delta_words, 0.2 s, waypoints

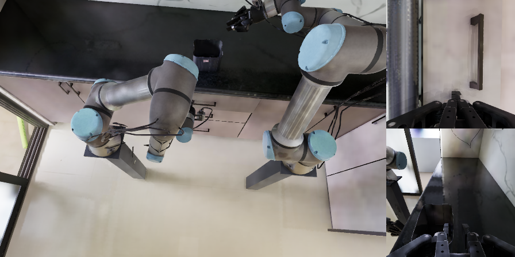R 186 839 846, -82 57 3, 3 0 100, 26. L 5 1148 626, 9 47 88, -5 89 -46, 0. Camera 1054, 2 93 36, 100 -2 0

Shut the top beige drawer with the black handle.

R right 0 close 1 L up 1 away 6 tipaway 0
